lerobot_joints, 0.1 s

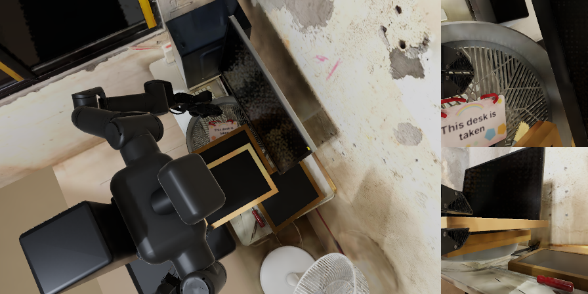R joints 70 -17 12 -105 -78 -2 61, 59 -110 146, 86 51 0, 0 0 -100, 20. L joints 40 41 8 -117 25 26 -14, 321 323 52, 64 -30 -70, -42 -91 0, 4. Camera 107 -108 1475, 10 20 -98, 89 -46 0
{"right_j1.pos": 70.2, "right_j2.pos": -17.3, "right_j3.pos": 12.5, "right_j4.pos": -104.5, "right_j5.pos": -78.2, "right_j6.pos": -1.9, "right_j7.pos": 60.5, "right_grip.pos": 19, "left_j1.pos": 39.9, "left_j2.pos": 40.8, "left_j3.pos": 8.5, "left_j4.pos": -116.5, "left_j5.pos": 25.2, "left_j6.pos": 25.5, "left_j7.pos": -14.5, "left_grip.pos": 3}

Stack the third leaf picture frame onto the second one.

{"right_j1.pos": 68.9, "right_j2.pos": -14.7, "right_j3.pos": 15.9, "right_j4.pos": -103.9, "right_j5.pos": -75.3, "right_j6.pos": -3.5, "right_j7.pos": 59.3, "right_grip.pos": 0, "left_j1.pos": 39.9, "left_j2.pos": 40.8, "left_j3.pos": 8.5, "left_j4.pos": -116.5, "left_j5.pos": 25.2, "left_j6.pos": 25.5, "left_j7.pos": -14.5, "left_grip.pos": 3}
